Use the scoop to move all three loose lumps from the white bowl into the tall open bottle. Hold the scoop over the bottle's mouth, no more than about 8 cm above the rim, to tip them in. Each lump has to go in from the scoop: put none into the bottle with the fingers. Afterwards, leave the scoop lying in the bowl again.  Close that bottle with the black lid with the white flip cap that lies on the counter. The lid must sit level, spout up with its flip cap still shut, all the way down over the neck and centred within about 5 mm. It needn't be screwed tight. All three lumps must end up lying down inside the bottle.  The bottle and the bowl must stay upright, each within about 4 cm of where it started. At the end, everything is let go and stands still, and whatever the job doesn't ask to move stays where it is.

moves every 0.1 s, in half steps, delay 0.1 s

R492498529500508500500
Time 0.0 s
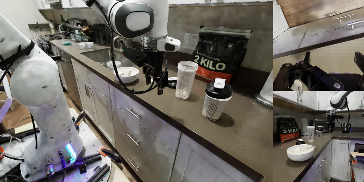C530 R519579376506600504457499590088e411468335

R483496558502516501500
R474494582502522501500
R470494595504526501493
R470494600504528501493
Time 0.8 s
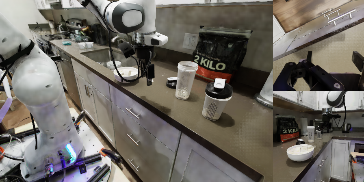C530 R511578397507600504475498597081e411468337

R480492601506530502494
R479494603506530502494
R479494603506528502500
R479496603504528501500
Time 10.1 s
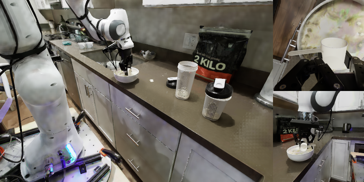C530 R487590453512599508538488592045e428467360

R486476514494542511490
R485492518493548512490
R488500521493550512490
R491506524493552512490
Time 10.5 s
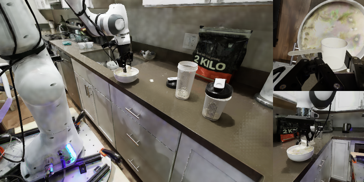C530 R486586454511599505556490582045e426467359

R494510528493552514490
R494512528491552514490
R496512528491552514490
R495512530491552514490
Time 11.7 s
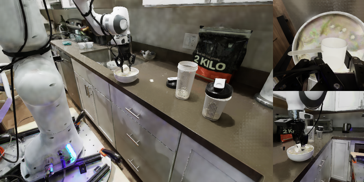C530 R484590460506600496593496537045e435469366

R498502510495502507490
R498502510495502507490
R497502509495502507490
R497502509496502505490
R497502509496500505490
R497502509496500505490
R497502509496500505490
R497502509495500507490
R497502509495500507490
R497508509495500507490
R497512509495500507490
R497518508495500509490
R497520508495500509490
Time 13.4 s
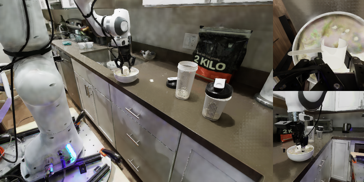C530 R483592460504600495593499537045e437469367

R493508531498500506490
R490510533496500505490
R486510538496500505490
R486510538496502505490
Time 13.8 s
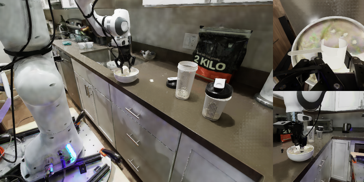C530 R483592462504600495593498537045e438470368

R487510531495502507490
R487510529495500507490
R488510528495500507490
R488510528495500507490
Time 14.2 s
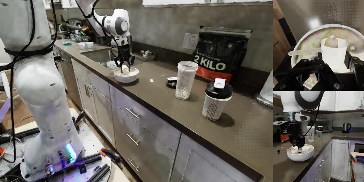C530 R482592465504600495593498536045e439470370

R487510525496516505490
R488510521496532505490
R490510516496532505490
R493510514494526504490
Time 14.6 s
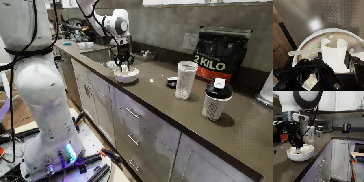C530 R481592467504600496596498528045e440471371

R493510512493476508490
R494510511492428510490
R494510511494432511490
R494510511495456509490
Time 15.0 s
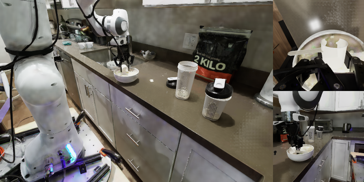C530 R481592467504600495590498543045e440471371

R494510511495518507490
R494510511497566503490
R494510511497562503490
R494510511496540505490
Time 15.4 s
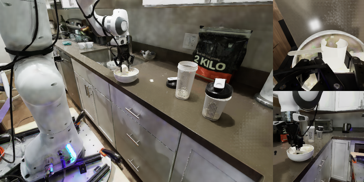C530 R481592467504600495595498532045e440471371

R494510511495478509490
R494510511494430511490
R494510511494434511490
R494510511495456509490
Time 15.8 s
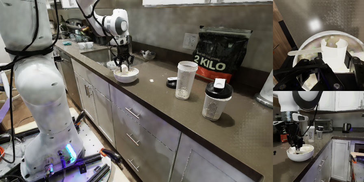C530 R481592468504600496592498539045e440471371

R494510511495516507490
R494510511497566503490
R494510511497562503490
R494510511496540505490
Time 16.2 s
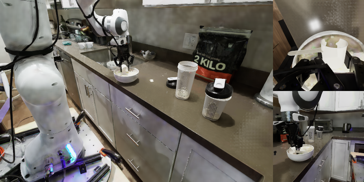C530 R481592468504600496595497532045e440471371

R494510511495482509490
R494510511494438511490
R494510511494440511490
R494510511495460509490
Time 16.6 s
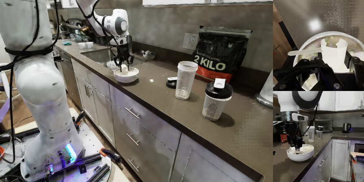C530 R480592468504600496593498537045e440471371

R496510511495496507490
R496510511495520507490
R496510511495520507490
R494510511495514507490
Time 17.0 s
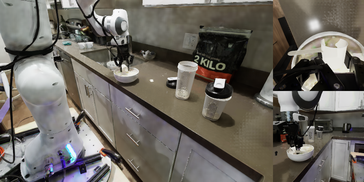C530 R480592468504600496591498541045e440471371

R495510509495508507490
R495510509494504506490
R495510509494502506490
R495510509495502507490
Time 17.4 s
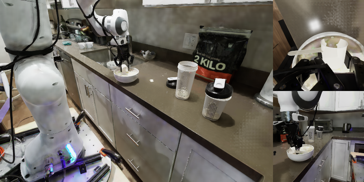C530 R481592468504600496593498537045e440471371

R495510509495502507490
R495510509495502507490
R495510509495502507490
R495510509495502507490
R495510509495502507490
R495510509495502507490
R493510508496502505490
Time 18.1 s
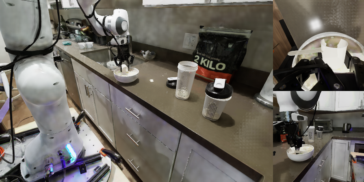C530 R481592468503600494593499537045e441471372

R494510506
R494510506
R494510506
R494510506
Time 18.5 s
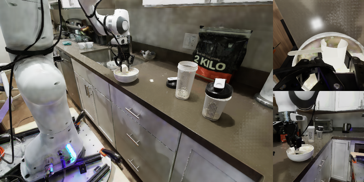C530 R481593469502600493593500536045e442472373

R494508504501516503490
R494508504502532501490
R492508504502532501490
R492508504502524501490
R492508504501474504490
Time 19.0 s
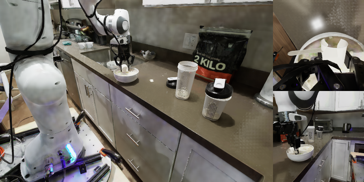C530 R481593469502600493597500524045e442472373

R492508504499428508490
R492508504500432506490
R493508502500454506490
R493508502502516501490
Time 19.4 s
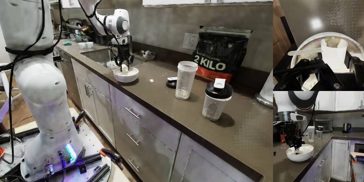C530 R480592469502600493590501544045e442472373

R492508504503564499490
R492508504503562499490
R492508504502540501490
R495508502501482504490
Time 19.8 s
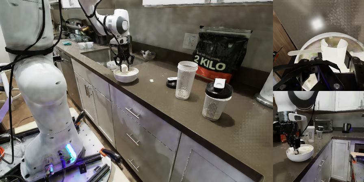C530 R480593469502600493597500525045e442472373

R495508502500436506490
R495508502500440506490
R495508502501458504490
R495508502501494503490
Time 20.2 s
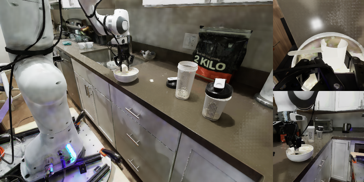C530 R480593469502600493591501542045e442472374

R495508502502518501490
R495508502502518501490
R495508502501512503490
R495508502501506503490
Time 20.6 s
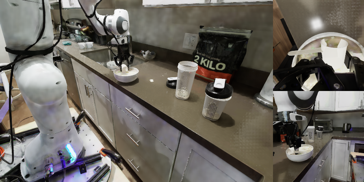C530 R480593469502600493592501538045e442472374

R495508502
R495508502
R495508502
R495508502
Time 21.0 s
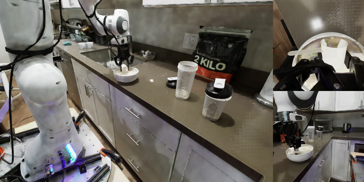C530 R480593470502600493593501537045e442472374

R495508502
R495508502
R495508502
R495508502
R495508502
R495508502
R495508502500516500490
R494510504500532500490
R494510504500532500490
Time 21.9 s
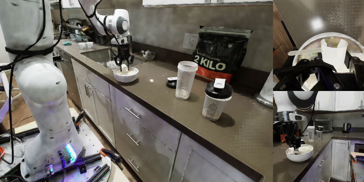C530 R480593470502600493595500530045e442472374

R495510502500526500490
R493510502501474504490
R493510502500428506490
R494510500500432506490
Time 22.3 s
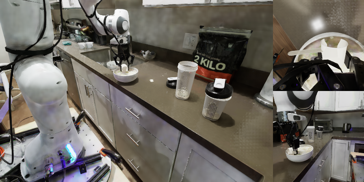C530 R480593470502600493596500529045e442472374

R494510500501454504490
R494510500500514500490
R496510501501564498490
R493510502501560498490
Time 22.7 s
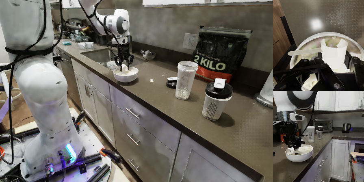C530 R480593470502600493594501535045e442472374

R494510500500538500490
R494510500499482502490
R494510498500436506490
R494510498498438506490
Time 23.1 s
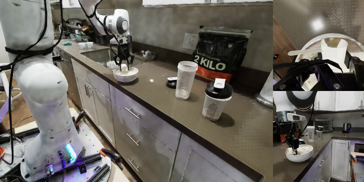C530 R480593471502600493596500528045e442472374

R497510497499458504490
R497510497499492502490
R497510497500516500490
R497510497500518500490
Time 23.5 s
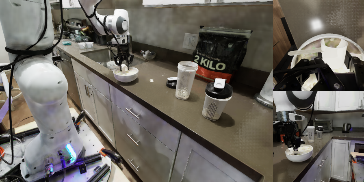C530 R480593471502600493591501542045e442472374

R497510497500512500490
R497510497
R497510497
R497510497
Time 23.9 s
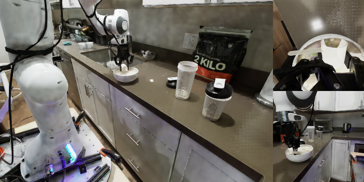C530 R480593471502600493593501537045e442472374

R497510497
R497510497
R497510497
R497510497
R497510497
R497510497
R497510497
R497510497
R497504497505500504490
R497498497511500506490
R498496495514500507490
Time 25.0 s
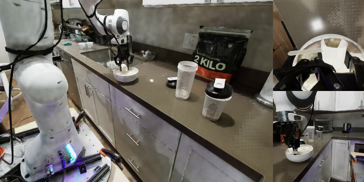C530 R479593471501600494593501536045e442472374

R500494489519496507490
R502492482529496508490
R504490476537494509490
R508486467543494509490
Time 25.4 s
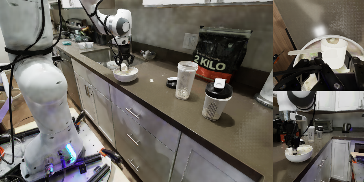C530 R479592472494600503594505534045e441472372

R512484460548494509490
R515482452550496508490
R517480447549496507490
R516480450534496500490
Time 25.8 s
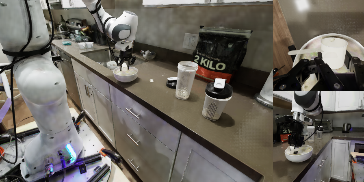C530 R479591471483595527594507535045e437469367

R515480452517502494490
R512480460507508492490
R510480467491518490490
R511480470478526490490
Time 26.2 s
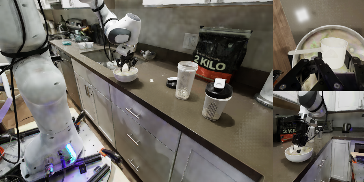C530 R480591468481591536594507532045e435468364

R512480472468530488490
R511480476464532487490
R510478478462534488490
R514478479461534490490
